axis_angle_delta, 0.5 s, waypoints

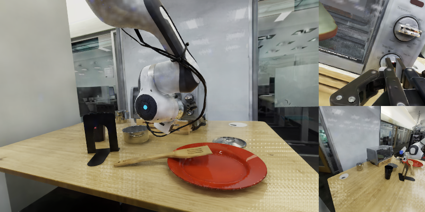R 761 -262 124, 98 -2 -19, 4 -95 32, 12. Camera 79 -474 246, 88 46 -13, 45 -89 -7

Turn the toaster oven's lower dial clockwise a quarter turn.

position: 0.2 -0.3 -0.7; rotation: 0.98 0.00 -0.17 50.3; gripper: 0.0
